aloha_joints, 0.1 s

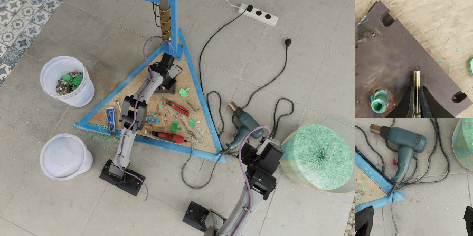R joints -6 80 91 -72 0 0, 318 -261 305, 48 -4 -88, -9 -100 0, 89. L joints 3 142 119 -53 5 20, 535 246 35, 24 -8 -97, -30 -95 0, 6. Camera 77 -31 1291, 23 11 -97, 44 -90 0
[0.057, 2.486, 2.080, -0.928, 0.091, 0.350, 0.06, -0.106, 1.397, 1.591, -1.265, -0.004, -0.006, 1.00]

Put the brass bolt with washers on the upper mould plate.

[0.057, 2.486, 2.080, -0.928, 0.089, 0.348, 0.00, -0.106, 1.397, 1.591, -1.265, -0.004, -0.006, 1.00]
